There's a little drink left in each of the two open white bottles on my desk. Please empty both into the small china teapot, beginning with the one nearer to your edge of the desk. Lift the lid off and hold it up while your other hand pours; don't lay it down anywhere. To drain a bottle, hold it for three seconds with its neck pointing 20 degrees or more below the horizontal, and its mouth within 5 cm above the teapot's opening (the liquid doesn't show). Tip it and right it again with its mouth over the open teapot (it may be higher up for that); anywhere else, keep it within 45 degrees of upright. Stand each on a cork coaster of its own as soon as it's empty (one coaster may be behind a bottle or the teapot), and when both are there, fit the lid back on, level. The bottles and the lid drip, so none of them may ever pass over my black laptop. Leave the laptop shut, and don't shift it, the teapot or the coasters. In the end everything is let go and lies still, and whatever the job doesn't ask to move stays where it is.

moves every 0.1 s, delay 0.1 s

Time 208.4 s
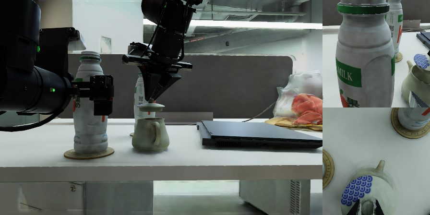C502 R495499364470586542580499560013 L465498345511508599599500489087

R500513500 L496491482
R501514500 L498496488
R501512500 L499501494
R500510500 L499503498
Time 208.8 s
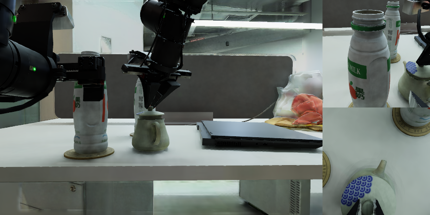C502 R495503365470586542580499560013 L464493338511508599599499489087

R501507500 L500503499
R501505499
R501503499
R501503499
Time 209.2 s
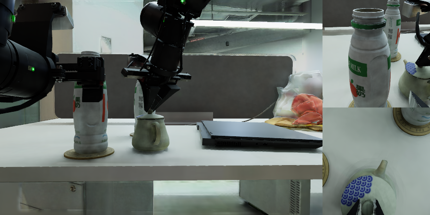C502 R495505365470586542580499560013 L464494338510509599599500490087

R501503499
R501503499
R501503499
R501502500
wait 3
R500500500500500500516
R500500500500500500516
